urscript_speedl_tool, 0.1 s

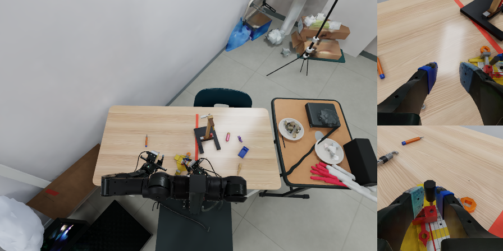R -31 1261 405, -69 17 70, 71 -3 71, 12. L -168 1157 404, 41 47 78, 88 1 -47, 25. Camera 1328, 0 89 46, 100 0 0

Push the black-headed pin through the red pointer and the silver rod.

speedl(in_tool([-0.006, 0.003, -0.003, 0.00, 0.00, 0.00]), a=5) # right
rq_move(255) # right
speedl(in_tool([0.001, 0.003, 0.001, 0.00, 0.00, 0.00]), a=5) # left
rq_move(190) # left
